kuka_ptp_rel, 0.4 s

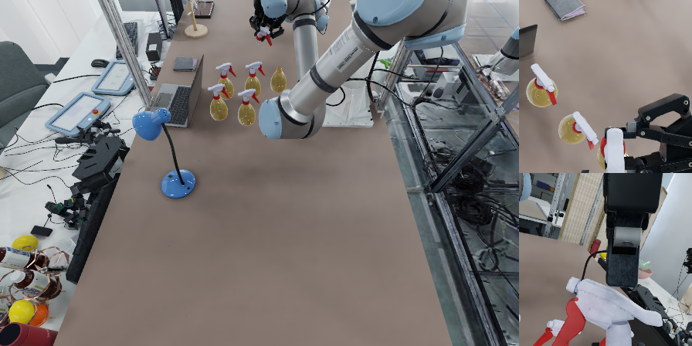R joints 22 -77 116 -20 75 -1, 413 -87 333, 58 75 -31, 81 -47 36, 35. L joints -38 -147 -112 -80 -121 -41, 406 -51 399, 8 -43 -90, -58 -76 31, 49. Camera 368 1117 1009, 3 -58 -82, -100 -3 -1

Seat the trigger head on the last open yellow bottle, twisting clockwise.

R: PTP_REL {A1 0.07, A2 0.39, A3 0.84, A4 -1.24, A5 0.10, A6 0.00}
R: GRIP(16.0)
L: PTP_REL {A1 -0.06, A2 0.07, A3 0.01, A4 -0.08, A5 -0.05, A6 0.02}
L: GRIP(49.3)
